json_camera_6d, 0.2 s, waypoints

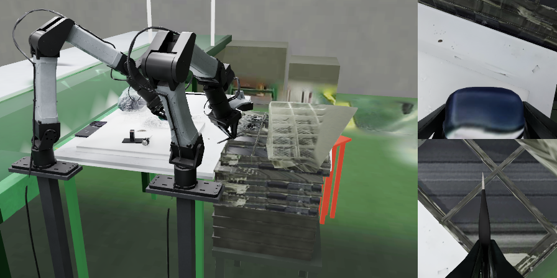R 77 -15 1249, 35 75 56, 57 30 -76, 9. L -136 -86 1362, 65 67 35, 17 33 -93, 65. Camera 552, 1 -93 -37
{"right": {"position": [0.077, -0.015, 1.249], "rotation": [0.739, -0.592, 0.323, 0.573, 0.299, -0.763], "gripper": 0.009}, "left": {"position": [-0.136, -0.086, 1.362], "rotation": [0.742, -0.663, -0.099, 0.167, 0.326, -0.931], "gripper": 0.065}}

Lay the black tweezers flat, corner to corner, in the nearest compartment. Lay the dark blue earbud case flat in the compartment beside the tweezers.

{"right": {"position": [0.098, -0.011, 1.243], "rotation": [0.707, -0.630, 0.322, 0.605, 0.302, -0.737], "gripper": 0.000}, "left": {"position": [-0.125, -0.108, 1.367], "rotation": [0.698, -0.704, -0.133, 0.190, 0.362, -0.913], "gripper": 0.024}}
